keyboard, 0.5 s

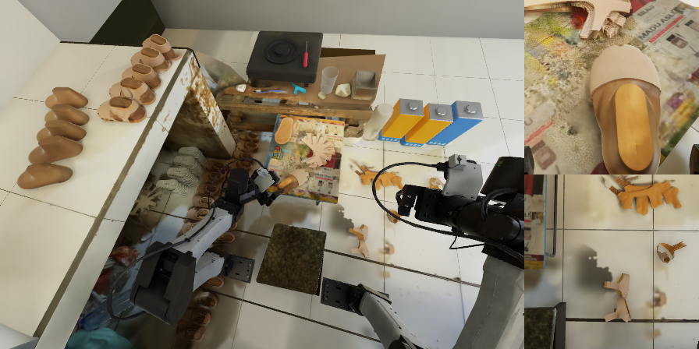R 326 480 114, 10 89 45, 97 0 -22, 98. L -28 694 244, 71 53 47, 54 2 -84, 80. Camera 1036, -10 92 37, 99 11 0

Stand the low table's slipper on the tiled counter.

L> d25 f26 w7 i1 l2 x1
